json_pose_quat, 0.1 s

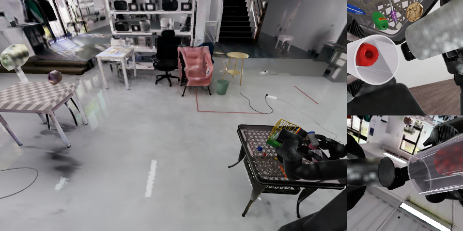R 347 12 260, 44 81 38, -51 -13 85, 41. L 222 75 177, -58 -69 -43, -69 15 70, 55. Camera -163 1197 1055, 77 -23 -59, -29 -96 0
{"right": {"position": [0.347, 0.012, 0.260], "rotation": [0.360, 0.027, 0.555, 0.750], "gripper": 0.041}, "left": {"position": [0.222, 0.075, 0.177], "rotation": [0.535, 0.652, -0.537, -0.006], "gripper": 0.055}}

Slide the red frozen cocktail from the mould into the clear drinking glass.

{"right": {"position": [0.344, 0.000, 0.252], "rotation": [0.352, 0.069, 0.559, 0.748], "gripper": 0.000}, "left": {"position": [0.210, 0.067, 0.166], "rotation": [0.518, 0.648, -0.558, 0.023], "gripper": 0.013}}
